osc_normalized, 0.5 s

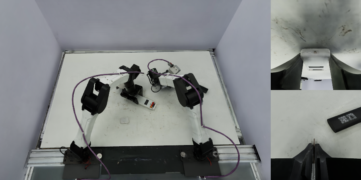R 478 -251 18, 48 -83 -27, -86 -51 3, 2. L 340 6 15, -7 -15 -99, 87 -49 1, 54. Camera -170 19 950, 52 0 -85, -2 -100 -2

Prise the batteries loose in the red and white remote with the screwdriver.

[-0.118, 0.090, 0.380, 0.241, 0.151, 0.036, 1.00, 0.000, 0.000, 0.000, 0.000, 0.000, 0.000, 0.22]
